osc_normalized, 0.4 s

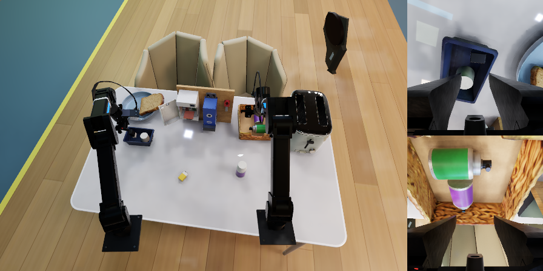R 552 -306 111, 48 -3 -88, 8 100 1, 56. L 518 356 104, 2 -17 -99, 99 10 0, 38. Camera -191 -28 1101, 54 0 -84, -4 -100 -3

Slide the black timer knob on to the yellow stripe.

[-0.177, 0.230, 0.013, -0.018, -0.152, -0.008, -0.16, 0.000, 0.000, 0.000, 0.000, 0.000, 0.000, 0.08]
